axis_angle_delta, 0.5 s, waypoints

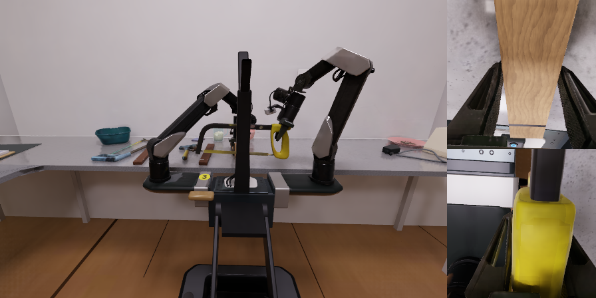R 95 -166 160, -2 38 -92, 100 2 -1, 25. L 256 -4 29, -8 -1 -100, 11 -99 0, 45. Camera -787 40 389, 95 3 -31, 4 -100 0

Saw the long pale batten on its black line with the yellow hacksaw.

right position: 0.0 0.0 -0.3; rotation: -0.40 -0.33 0.86 0.2; gripper: 0.0
left position: -5.6 5.3 0.2; rotation: 0.03 0.06 -1.00 3.3; gripper: 0.0
